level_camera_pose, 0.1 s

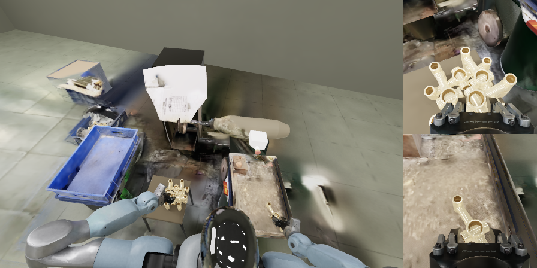R 527 1130 320, 11 77 63, 98 0 -17, 53. L -146 1070 419, 28 85 44, 84 0 -54, 35. Camera 1656, 3 74 67, 100 -3 0
R632783330511577563598500483053 L464768355528585544584500446035

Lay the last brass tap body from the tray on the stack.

R632785332511577563598500483054 L464768355528585544584500446000
